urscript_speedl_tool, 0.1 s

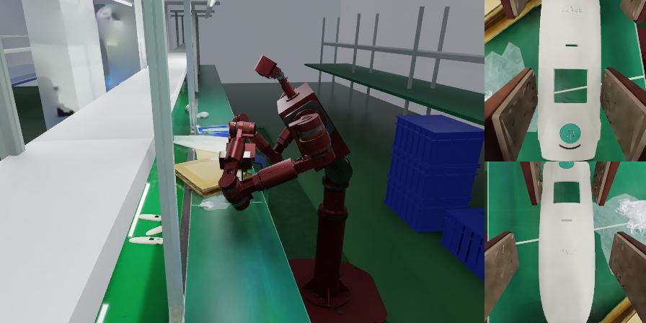R -14 630 1584, -7 75 -66, -100 0 9, 56. L -22 632 1528, 6 91 40, 100 -3 -7, 38. Base. Head 6 60. Camera 762, 0 34 94, 100 0 0

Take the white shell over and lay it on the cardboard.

speedl(in_tool([0.007, -0.004, 0.002, 0.02, 0.04, 0.03]), a=5) # right
rq_move(61) # right
speedl(in_tool([0.011, -0.002, -0.019, 0.00, 0.00, 0.00]), a=5) # left
rq_move(255) # left
set_base([0.000, 0.000, 0.00])
set_head([0.00, 0.00])
